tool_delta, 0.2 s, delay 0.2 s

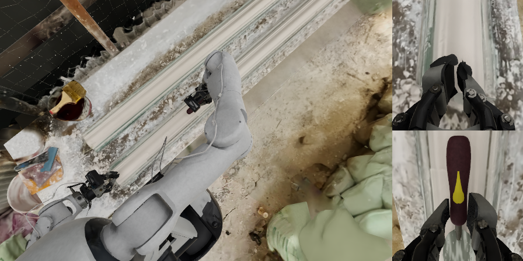R 16 812 257, -30 91 -28, -67 1 74, 23. L -371 815 -92, 61 57 55, 67 0 -74, 0. Camera 859, 0 99 14, 100 0 0

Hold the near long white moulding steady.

R489502498499500500477 L497502501499499500500
